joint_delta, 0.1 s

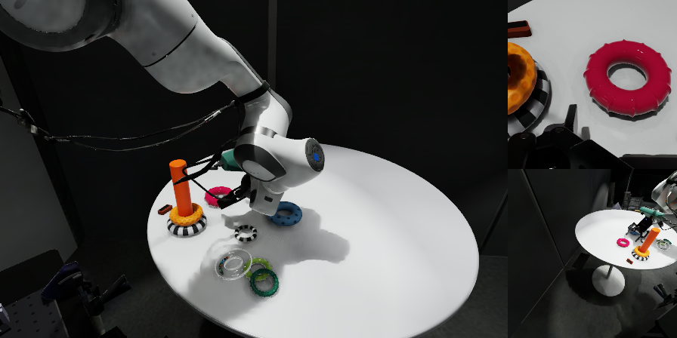R joints -10 44 -1 -99 55 113 39, 610 64 41, -6 76 -64, 100 8 1, 88. Camera 192 -493 508, 60 65 -47, 73 -68 -1

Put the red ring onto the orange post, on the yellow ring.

R502504498507495497507500
